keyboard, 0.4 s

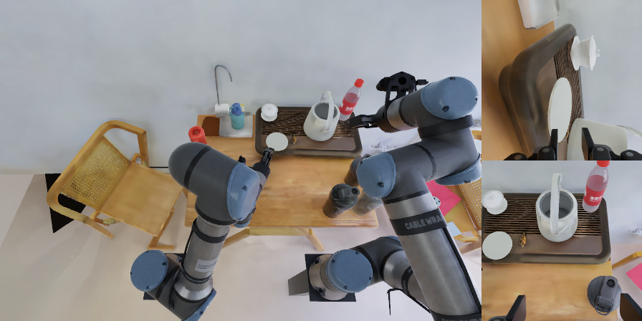R 366 614 460, 1 88 47, 100 0 -2, 88. L 103 915 552, 38 34 86, 13 -94 31, 26. Camera 1039, -2 87 49, 100 3 0

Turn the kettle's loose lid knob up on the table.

L> d14 f26 w26 x1
